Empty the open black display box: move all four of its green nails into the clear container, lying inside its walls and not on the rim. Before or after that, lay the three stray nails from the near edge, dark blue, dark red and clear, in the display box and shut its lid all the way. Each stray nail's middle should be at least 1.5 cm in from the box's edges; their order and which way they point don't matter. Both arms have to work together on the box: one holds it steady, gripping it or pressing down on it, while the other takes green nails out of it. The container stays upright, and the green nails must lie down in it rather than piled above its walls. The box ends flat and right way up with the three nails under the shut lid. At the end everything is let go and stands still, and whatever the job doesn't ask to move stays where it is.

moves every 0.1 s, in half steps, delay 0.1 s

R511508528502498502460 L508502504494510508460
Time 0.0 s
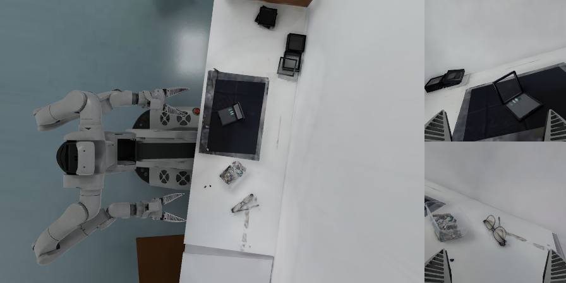C591 R467953162593537497510468406118e311902134 L471952294593536497486529405119e308917283

R523516554504494502460 L518506508488522516460
R525506546504494500460 L522494504490516508460e551570573
R527504545504494500460 L526486500492514504460e552554581
R527514557504494502460 L518500502494518512466
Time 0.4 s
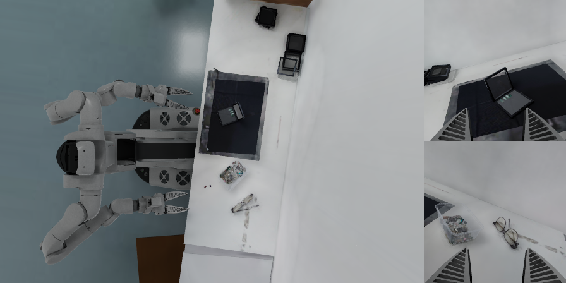C591 R470955170592539501513471405056e316909132 L472954296589543485474522406054e315927292

R533512565504492500460 L522498504494520512490
R527502539502496498472 L518494502496512506500
R527504539502496500489 L518496502496512508500
R529514555504494502500 L516502502494516512500
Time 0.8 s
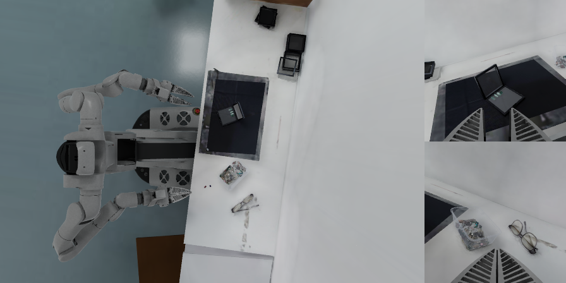C591 R474959181591540506517474405000e326920131 L475954297583549474463516409031e327936306

R537510563504494500500 L522500506494520512500
R529500537 L516498504498514508500
R531500537502496500500e552542507 L516500506498512508500e547484577
R529514553504494502500e558548517 L516504504498516512500e554472591
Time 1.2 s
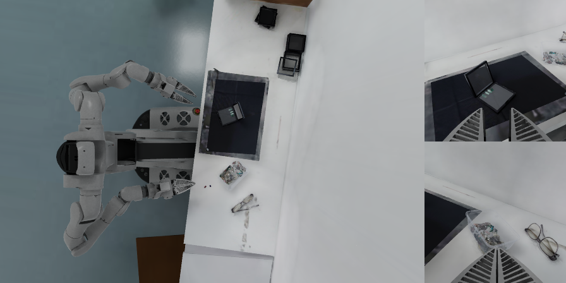C591 R479961192590542510521477405000e336931133 L478955297576554464452510413031e339938320

R537510561504492500500 L518508512500518516500
R529502537 L514502508500512510500
R529502537502496500500 L516500508500512510500
R527514553504496504500 L514504504500516514500e549446573
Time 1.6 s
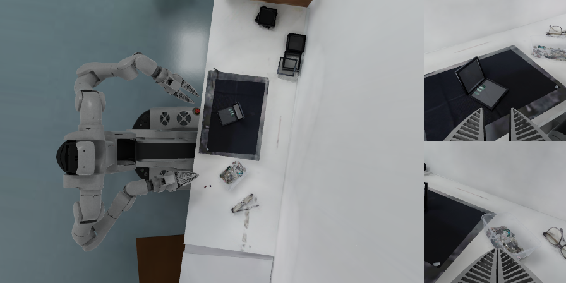C591 R483964202589543515526480406000e345939137 L480956298567560456442504418031e349933334

R535514563506494502500 L520504508500518514500e556432581
R529504541 L514506514504512510500
R527504541502496502500e533528537 L516504512504514508500
R527512555504494504500e539532549 L516504502502518512500
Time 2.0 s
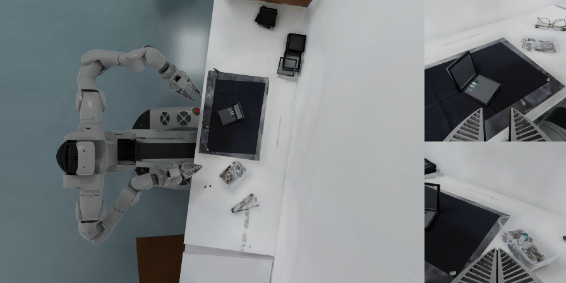C591 R488967213587544520530483406000e353946144 L483958299556565449434499425031e358923346

R533512567506494502500 L522504508504518514500e563422555
R525506544 L518498508504512508500e539430543
R525506542502496500500 L518504512506512508500
R527514555504494502500 L518510504506518512500
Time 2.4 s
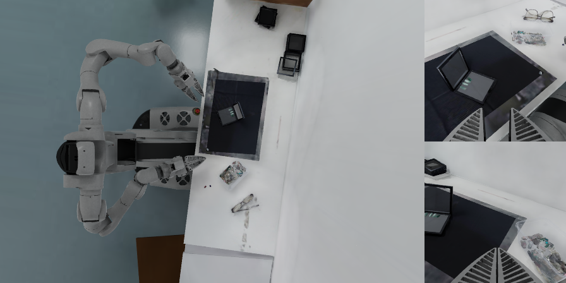C591 R492970223586545524533487407000e360951151 L485959299545570444427494432031e368911354

R533516565504492504500 L524504508508520512500e571412529
R525506544 L522496510506512506500e544424521
R523506546504494502500 L524502514508512506500
R525514562504494504500 L522510506508516510500
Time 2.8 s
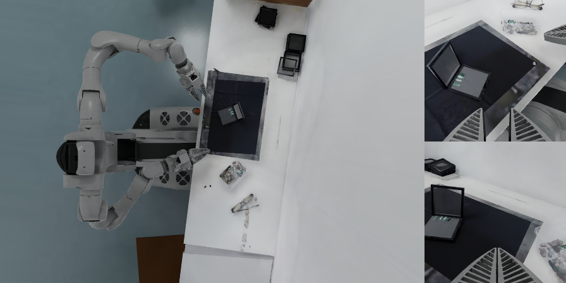C591 R497973233584547528537489408000e367953158 L488962299533575442420489441031e379898358

R531516569506492504500 L534498509510518508500
R523506548504494502500 L532486509508512502500
R523506548504496502500 L538482509510512498500e554450495
R523512564506494504500 L532502499512516504500
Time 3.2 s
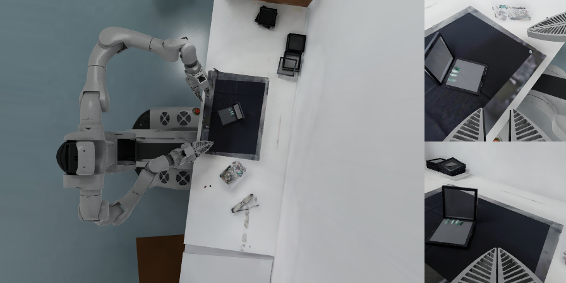C591 R502976243582548533541492409000e374955163 L491966299520580444415486449031e392888358

R529514571506492504500 L548490507514516502500
R521504548504494502500 L552468505510510496500
R523508548504494502500 L550480491510510496500
R527520559504494504500 L544510489516512500500
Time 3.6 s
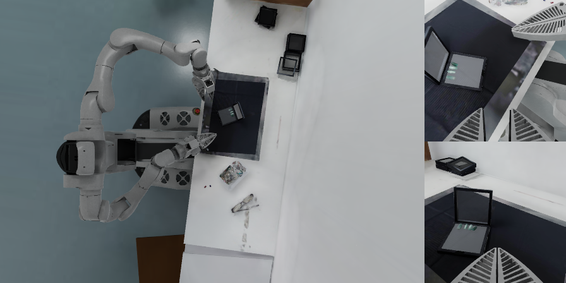C591 R506979254579549537545496411000e380955169 L495968300511586450411486457031e405886356

R533524567504494504500 L552510483516512498500e574478477
R523510546504496502500 L548488491510508494500
R527520531 L552488493514508492500
R531538529502498500500 L542514487518508498500
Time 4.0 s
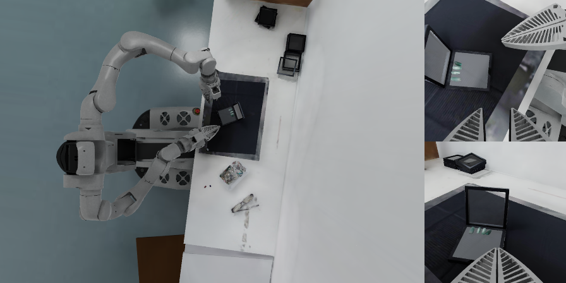C591 R511984264576550541548499412000e386954174 L502973298507591458408490462031e416884352

R533544529 L542514481516508498500
R528532523 L540504485514506496500
R514514514 L534508487512506496500
R506500506 L530510489512506498500
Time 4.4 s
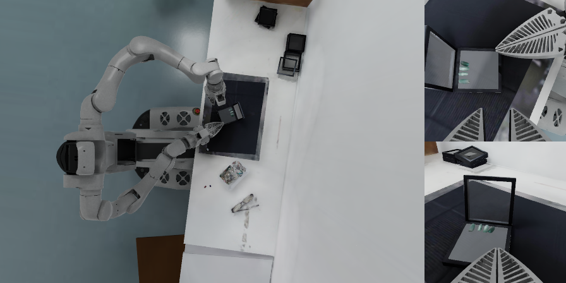C591 R515992268576550542548499412000e389954177 L508977296506595469406495466031e425883347

R502496504 L524510492510504498500e534478479
R502496504 L524502492508502498500e528474483
R500498504 L526494496506502496500
L520498494506502496500
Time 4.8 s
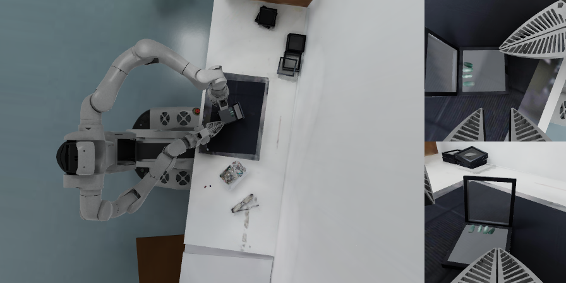C591 R516992269576550542548499412000e390954177 L511980295505597475405497469031e431881344

L514504498506502498500
L510504498e518476488
L510504498504500500500e518470488
L524490500504502496500
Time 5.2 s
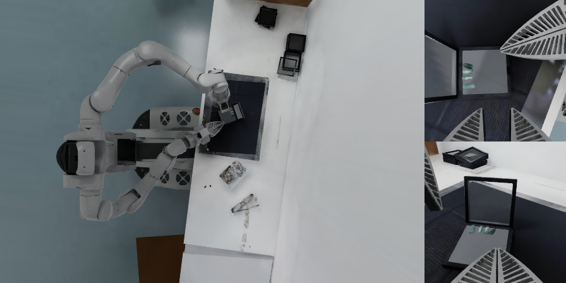C591 R516992269576550542548499413000e390954177 L512982294505598478405498470031e434879341

L518492496
L508498496
Le504488498
Le502488498
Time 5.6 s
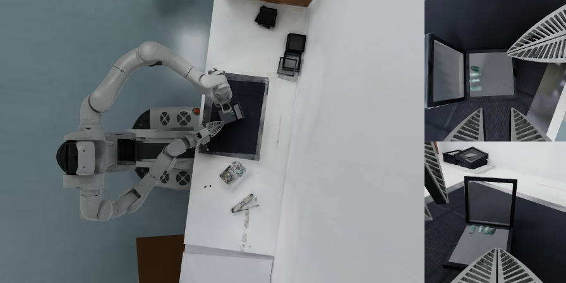C591 R516992269576550542549499413000e390954177 L514982293505598479404499471031e436877340

L506492500
L504496502
L498502502
hold
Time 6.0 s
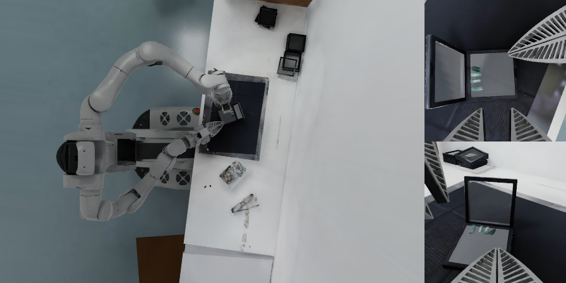C591 R516992269576550542549499413000e390954177 L515981293506598479404500471031e436876340

hold
hold
hold
hold
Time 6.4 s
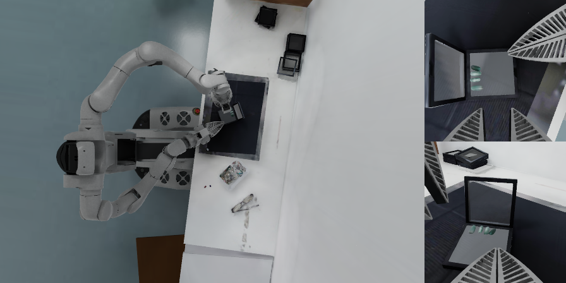C591 R516992269576550542549499413000e390954177 L515981294506598480404500471031e436876339

R500504500 L516508492510498502500
R500508500 L530516483518496506500
R500512500 L543520471522494506500
R500512500 L547520469520494506500
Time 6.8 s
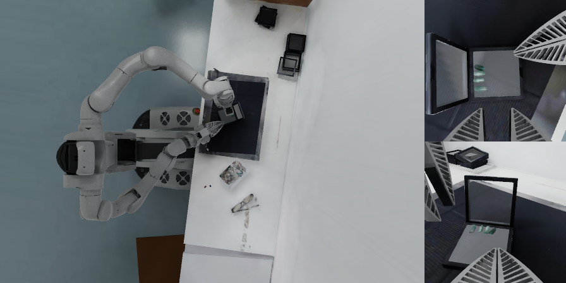C591 R516993269576550542549499413000e390954177 L518984293504599488405500469031e442875333

R498510498 L535514473514496506500e554476409
R498506498 L522518482510498502500e535476435
R498506498 L526510488506500498500
R500506498 L516516492
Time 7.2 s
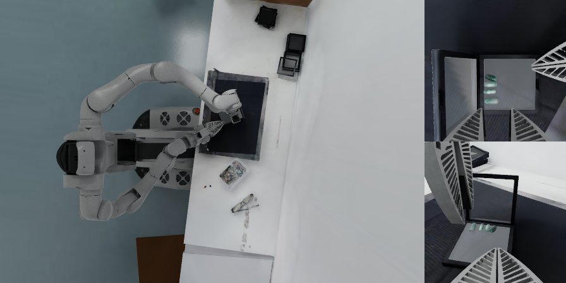C591 R516994269576550542549500413000e390954177 L523989289501600497406500467031e452873318

R500506498 L508520494
R500504498 L502522496502500502500
L502518496e510492474
L502514496504500500500e510488476
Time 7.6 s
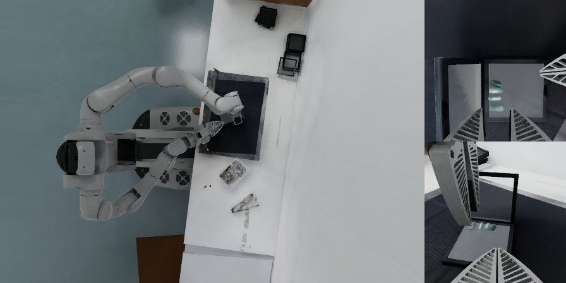C591 R516994269576550542549500413000e390954177 L525993288500600499406499466031e453874313

L512500496
L506504496
R500504498 L500506500
R500506500 L498504500e504490486
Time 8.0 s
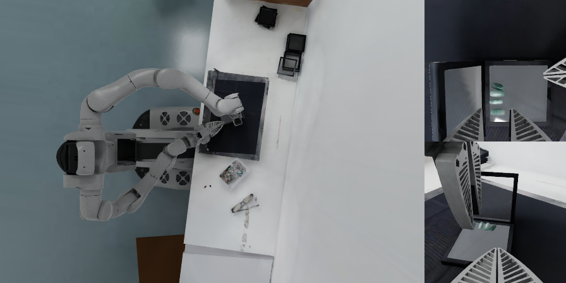C591 R516994269576550542549499413000e390954177 L526994288501600500406501467031e454873310

R498508500 Le504488486
R498506500 L510492498
R498506500 L506496498
R498504500 L498502502
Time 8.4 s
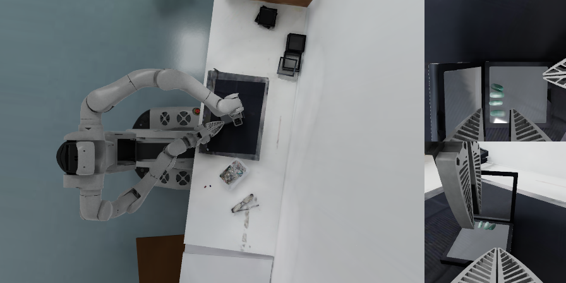C591 R516995269576549542548499412000e389954177 L526994288501600500406501467031e455872309

R498504500
R498504500
R498504500
R498504500
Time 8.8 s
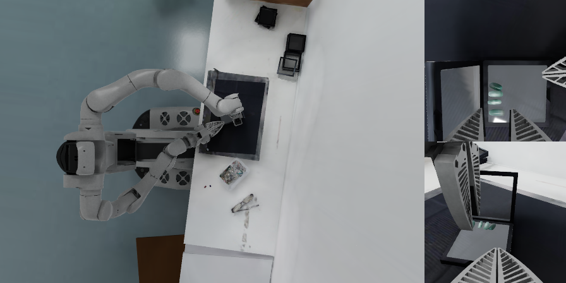C591 R516995269576549542548499412000e389954177 L526994288500600500406500466031e455872309

R498504500
R498504500
R498504500 L500504500
L500508500
L498510500
L498510500
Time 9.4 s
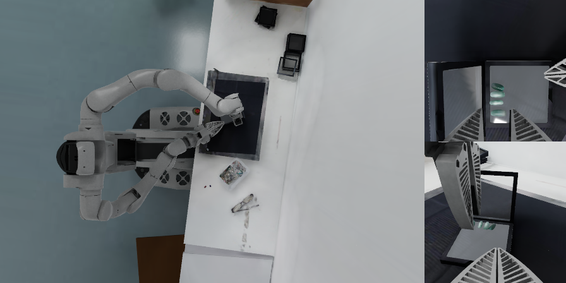C591 R516995269576549542548499412000e389954177 L526994288501600500406501466031e455872309

L498508498e504496488
L498508498e504496488
L504500498
L502504500
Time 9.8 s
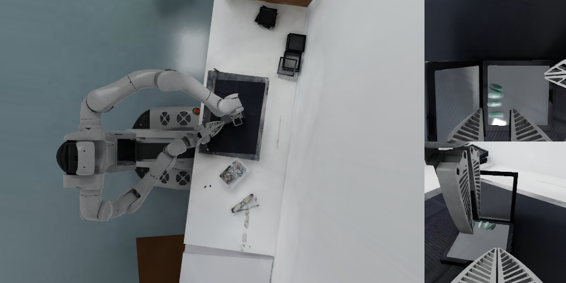C591 R516995269576549542548499412000e389954177 L526996288500600500406500466031e455871308

hold
hold
L496502500
L496502500
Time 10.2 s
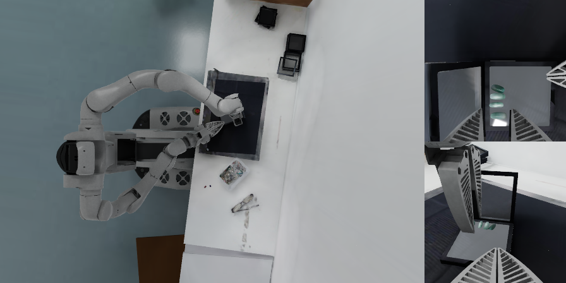C591 R516995269576549542548499412000e389954177 L526996288501600500406501466031e455871307

hold
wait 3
L500502502500498502491
L500504502500498504491
L502504502500500502489
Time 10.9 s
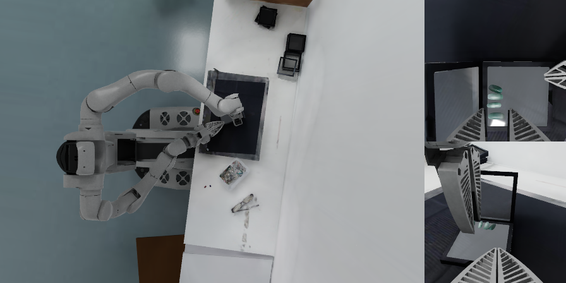C591 R516995269576549542548499413000e389954177 L526996288500600500406499466024e455872307

L498504498500502500495
L498504498
L498502498
L496502498
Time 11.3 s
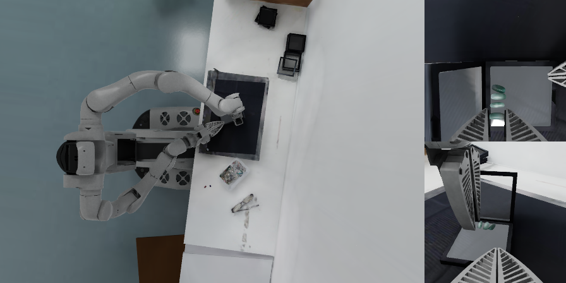C591 R516995269576549542548499413000e389954177 L526996288500600500406500466018e456872306

L498502498
L498502498
L498502498
L498502498
L496502498
L498472494
L498440490
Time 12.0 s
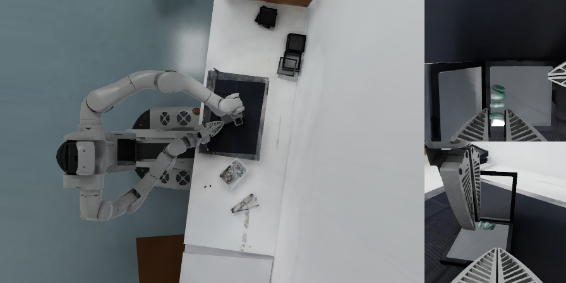C591 R516995269576549542548499413000e389954177 L526996288499600500406499466018e456871307

L505434466498498498500
L509446446496496494500
L507456434494496494500
L505472430494498494500
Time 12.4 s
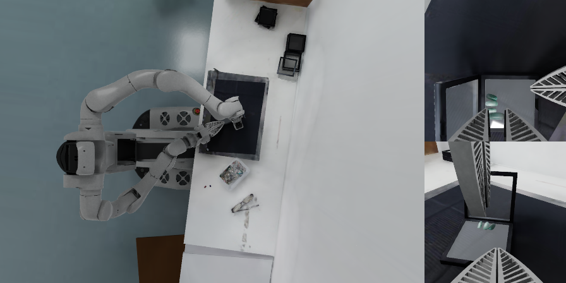C591 R516995269576549542548499413000e389954177 L526986281501600498407500464018e455866307

L507484426494498494500
L503494422494496496500
L499498448
L499498448498498498500
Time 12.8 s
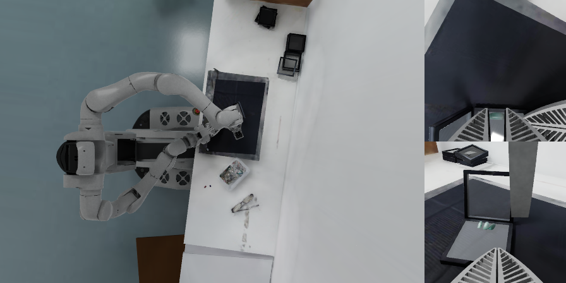C591 R516995269576549542548499413000e389954177 L527983267504600493407502462018e456866304

L503494434496496494500
L503494422494496494500
L497500450
L499500448496498498500
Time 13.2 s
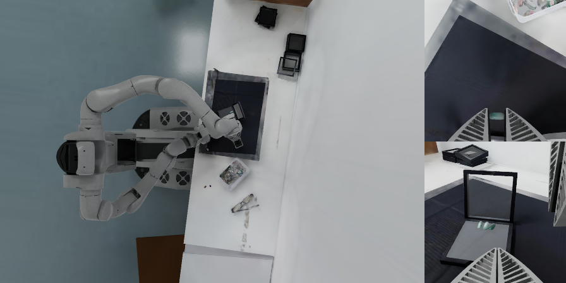C591 R516995269576549542548499413000e389954177 L527982255508599491408503460018e457867300

L503496434494498496500
L501496422494498494500
L497498448e503496472
L495500448498498498500e501494468
